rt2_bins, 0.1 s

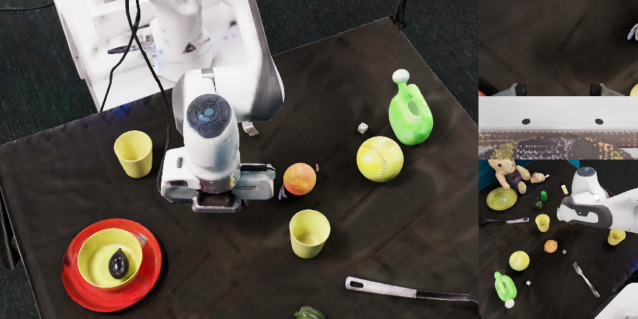R 536 -124 98, -3 4 -100, 42 91 2, 78. Camera 1083 -324 1126, -50 22 -84, 40 91 0

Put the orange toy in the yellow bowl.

0 128 139 128 128 127 127 0
